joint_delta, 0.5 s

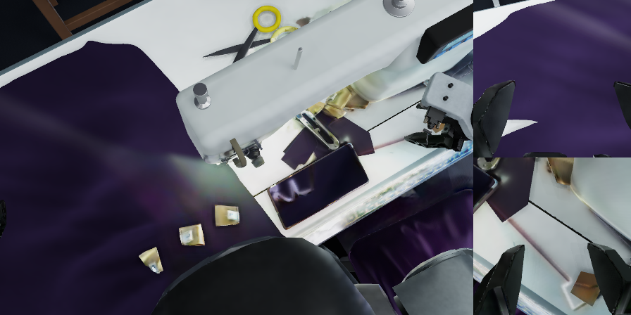R joints 8 -52 -23 16 8 9 70, 174 -357 46, 43 33 -84, 59 -81 -1, 53. L joints -29 46 20 7 -10 51 -49, 347 294 107, 74 -28 -61, -33 -94 4, 82. Camera 108 4 723, 21 -11 -97, -47 -88 0

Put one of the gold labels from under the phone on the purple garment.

R433506465627516554454494
